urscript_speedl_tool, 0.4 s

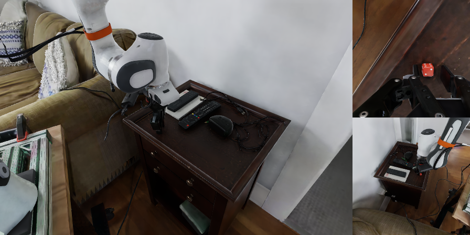R -79 505 540, -1 100 0, 13 0 99, 37. Camera 522, -2 64 77, 100 3 0

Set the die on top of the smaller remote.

speedl(in_tool([0.003, -0.004, 0.000, 0.01, 0.00, 0.00]), a=5)
rq_move(255)
